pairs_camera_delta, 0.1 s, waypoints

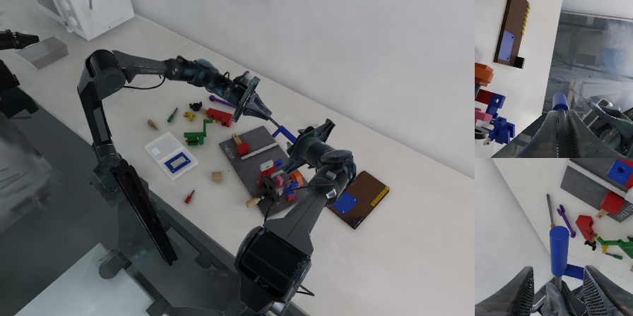R 157 -47 826, -20 -30 93, -68 73 9, 38. L 81 -126 893, 84 53 2, 37 -55 -75, 8. Camera 907, 0 -58 -81

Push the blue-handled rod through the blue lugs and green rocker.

R: position x=+0 y=+1 z=+0 rotation rx=-0.3 ry=-0.3 rz=-0.5 grip=+1 | L: position x=+0 y=-1 z=+0 rotation rx=+0.4 ry=+0.3 rz=+0.0 grip=-8
